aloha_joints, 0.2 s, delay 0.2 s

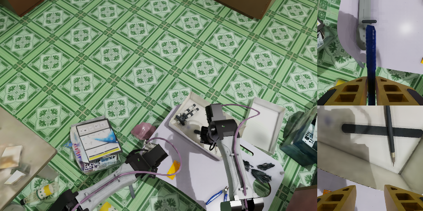R joints 16 134 133 -81 4 18, 465 -184 396, 15 -2 -99, -3 -100 2, 30. L joints -41 112 85 -55 -7 -33, 317 64 342, 21 0 -98, -12 -99 -2, 8. Camera 159 -15 1321, 42 7 -91, 17 -99 0
[-0.710, 1.946, 1.491, -0.952, -0.130, -0.584, 0.09, 0.284, 2.341, 2.329, -1.421, 0.067, 0.307, 0.32]

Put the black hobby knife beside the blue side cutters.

[-0.732, 2.123, 1.703, -0.980, -0.090, -0.441, 0.05, 0.196, 2.382, 2.352, -1.384, 0.018, 0.104, 0.32]
